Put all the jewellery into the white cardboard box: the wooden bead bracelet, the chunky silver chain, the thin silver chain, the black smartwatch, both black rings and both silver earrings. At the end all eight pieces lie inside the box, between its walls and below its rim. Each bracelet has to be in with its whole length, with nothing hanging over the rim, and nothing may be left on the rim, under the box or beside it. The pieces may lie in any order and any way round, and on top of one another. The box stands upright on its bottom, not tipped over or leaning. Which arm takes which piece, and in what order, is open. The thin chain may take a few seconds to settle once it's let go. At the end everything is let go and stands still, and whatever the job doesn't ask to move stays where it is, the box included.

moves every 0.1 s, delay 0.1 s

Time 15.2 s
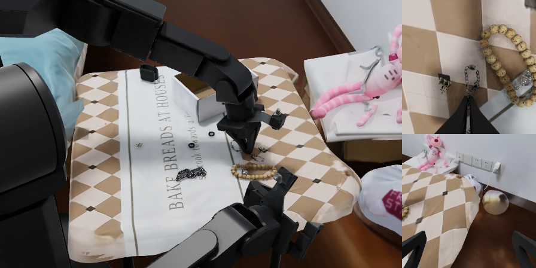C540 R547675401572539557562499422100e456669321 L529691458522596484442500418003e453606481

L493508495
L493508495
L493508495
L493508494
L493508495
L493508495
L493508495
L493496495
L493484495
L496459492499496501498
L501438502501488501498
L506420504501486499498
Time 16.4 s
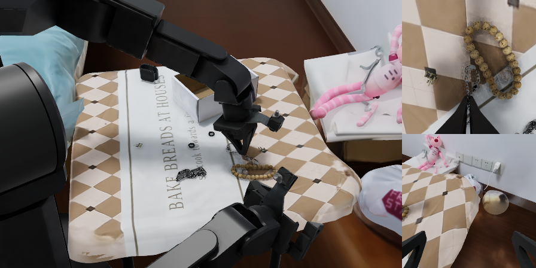C540 R547675401572539557562499422100e456669321 L525686455516598487448497415003e452604484

L506417499501486499497e488471519
L500429500500488500498e488476516
L499439507499488499497
L492454530500487500497
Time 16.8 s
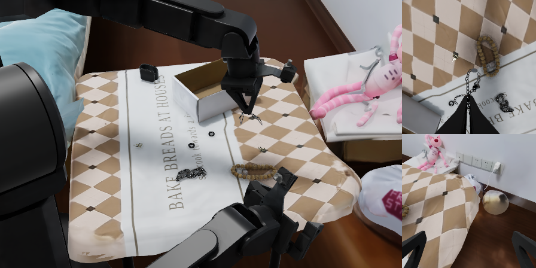C540 R547675401572539557562499422100e456669321 L526659457514599494468499405003e448594490

L491463544500487499497
L484479560500484502497e476478522
L483487566501482503497e476481520
L483490575503480503497
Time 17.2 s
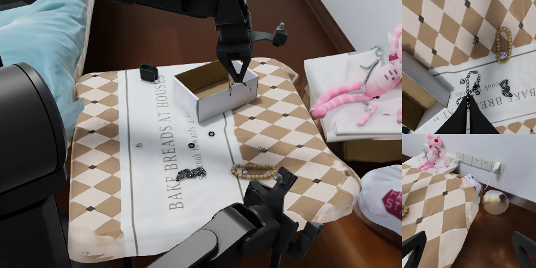C540 R547675401572539557562499422100e456669321 L521649472512599496487497401003e442587497

L482494578501479503497
L481500572500480503497
L484504566500481502497
L488519548499482503497e498501501
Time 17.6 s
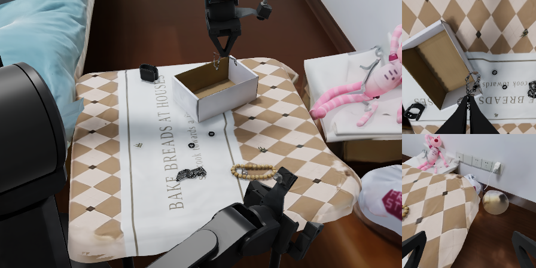C540 R547675401572539557562499422100e456669321 L516650498507600501511500401003e436585501

L490534536499483503497e505509496
L491553523500483505497
L496564507498481505497
L501567495497488504497
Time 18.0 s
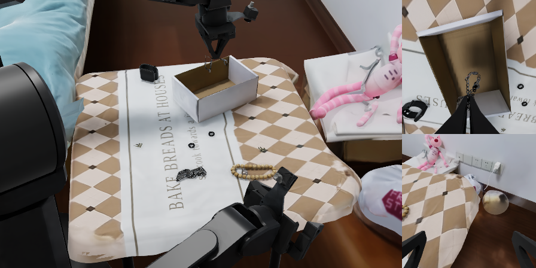C540 R547675401572539557562499422100e456669321 L512665511503600502536501407003e437590500

L502561495498494502497
L499542505500494501497
L497528509500495501497
L499512507500497500529
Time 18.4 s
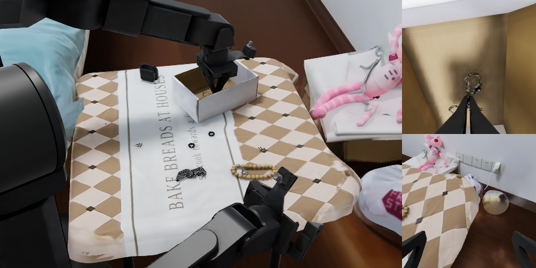C540 R547675401572539557562499422100e456669321 L512687509500600500542500409003e444603492

L500503504500498500529
L502498502500499499521
L502498502
L502498501
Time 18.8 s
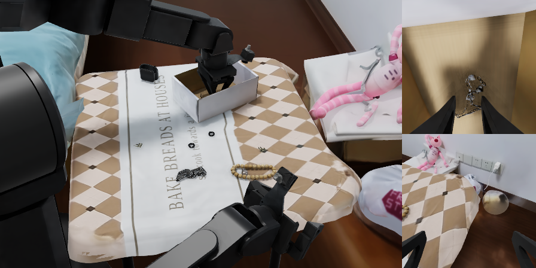C540 R547675401572539557562499422100e456669321 L512690510499600500544500410030e445605490

L502498501
L502498500
L502498500
L502498500
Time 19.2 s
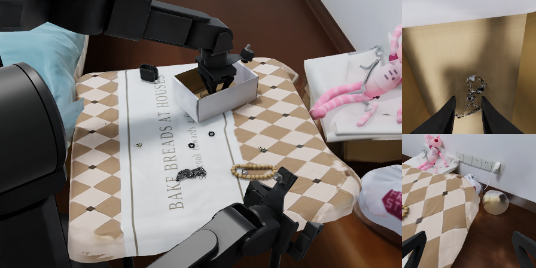C540 R547675401572539557562499422100e456669321 L512690510499600500544500410030e445604490

L501499499
L501499500
hold
L501485500
L501471500
L503455492500503499500
L497447493
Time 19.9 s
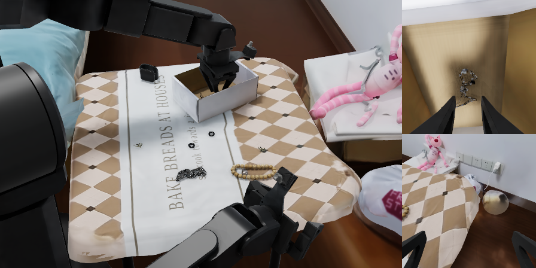C540 R547675401572539557562499422100e456669321 L513684508498600500545500411030e445602492

L493459477500503498500
L491471460500504498500
L488487438498506499510
L486495429498507499510
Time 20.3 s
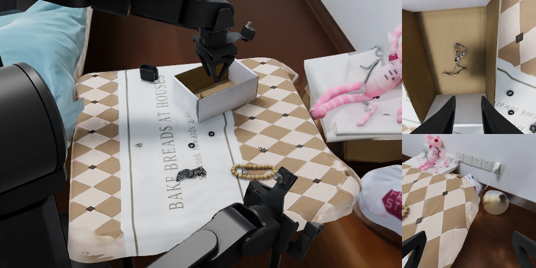C540 R547675401572539557562499422100e456669321 L510670499499600502547502412032e439594498

L483498427498506500511
L480502427498505501507
L481503424498506500509
L484502420498507500507
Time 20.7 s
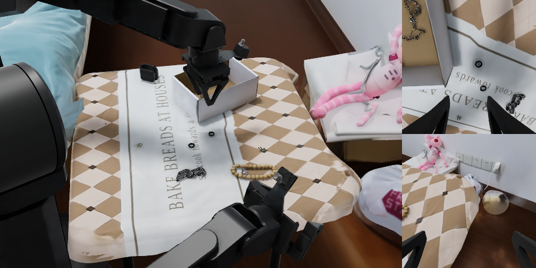C540 R547675401572539557562499422100e456669321 L504668475499600502548502412045e439596498

L486505422498508500509
L486510431498507500506
L486524450499505500500
L489535464499505500500
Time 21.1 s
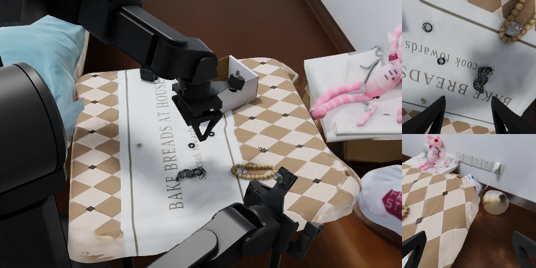C540 R547675401572539557562499422100e456669321 L499671449499600500544500410054e445602491

L490539480
L494537491
L499522502
L499509503
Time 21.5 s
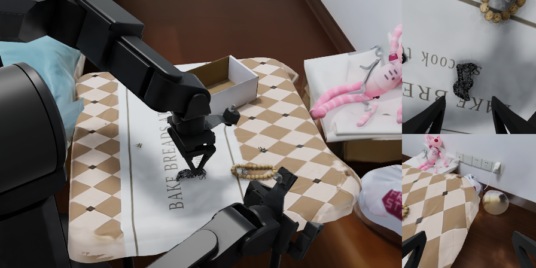C540 R547675401572539557562499422100e456669321 L496684440498600498540499408054e446613486

L501501502
L502500502
L502501502
L502500502
hold
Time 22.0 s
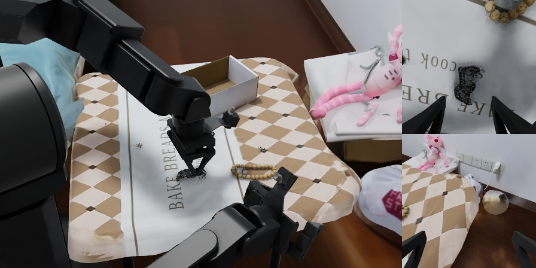C540 R547675401572539557562499422100e456669321 L496685441498600499540499409054e446614486

hold
hold
hold
L498506501501499499500
L497512502
